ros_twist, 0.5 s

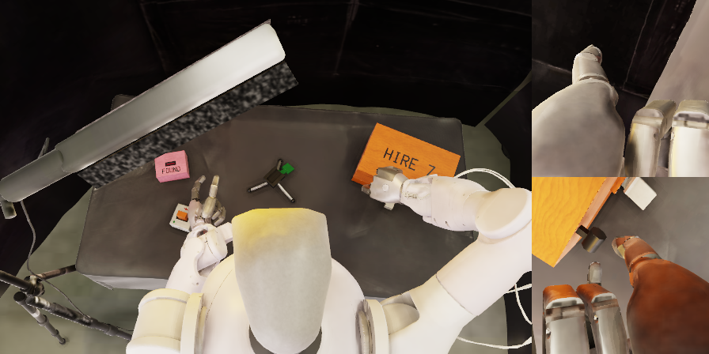R 403 -285 119, 35 -15 -92, -45 -89 -3, 29, tips -39 -84 197, -36 -119 196, -18 -80 97, 2 -80 89, 20 -86 80. L 408 193 136, 89 -45 6, 30 47 -83, 93, tips -55 53 197, -54 164 195, -16 78 99, 5 79 94, 23 83 83. Camera 9 25 1272, 34 2 -94, 3 -100 -1

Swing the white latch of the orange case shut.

right_twist: {linear: {x: -0.078, y: -0.062, z: -0.124}, angular: {x: 0.53, y: 0.04, z: -0.61}}
right_gripper: {position: 0.000}
right_thumb: {thumb_x: 0.014, thumb_y: -0.029, thumb_z: -0.016}
right_index: {index_x: 0.010, index_y: 0.037, index_z: -0.016}
right_middle: {middle_x: 0.000, middle_y: 0.000, middle_z: 0.000}
right_ring: {ring_x: 0.000, ring_y: 0.000, ring_z: 0.000}
right_little: {little_x: 0.000, little_y: 0.000, little_z: 0.000}
left_twist: {linear: {x: 0.000, y: 0.000, z: 0.000}, angular: {x: 0.00, y: 0.00, z: 0.00}}
left_gripper: {position: 0.095}
left_thumb: {thumb_x: 0.000, thumb_y: 0.000, thumb_z: 0.000}
left_index: {index_x: 0.000, index_y: 0.000, index_z: 0.000}
left_middle: {middle_x: 0.000, middle_y: 0.000, middle_z: 0.000}
left_ring: {ring_x: 0.000, ring_y: 0.000, ring_z: 0.000}
left_little: {little_x: 0.000, little_y: 0.000, little_z: 0.000}
